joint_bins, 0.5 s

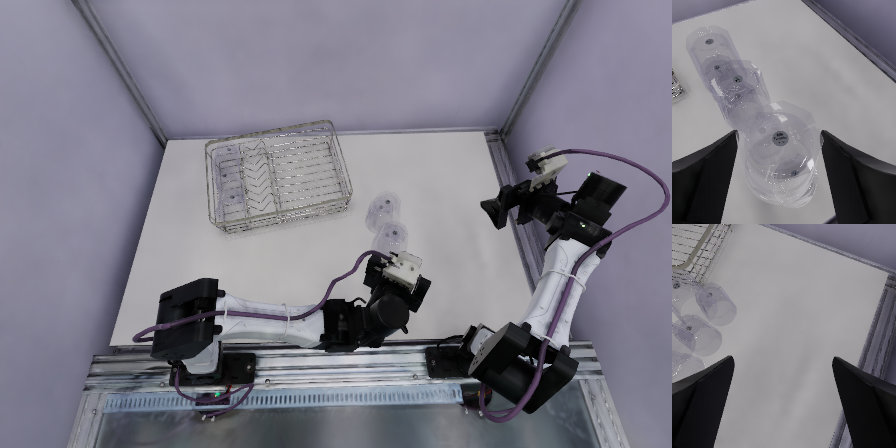R joints -37 63 62 -37 -56 -34, 298 -365 279, 85 40 -34, 43 -90 0, 90. L joints -87 99 65 15 -55 -15, 158 -140 212, 85 -49 -19, -50 -86 -1, 72. Camera -156 -6 947, 51 1 -86, -3 -100 -2

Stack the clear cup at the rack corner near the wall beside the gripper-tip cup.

128 128 128 128 128 128 255 130 137 127 139 128 128 90
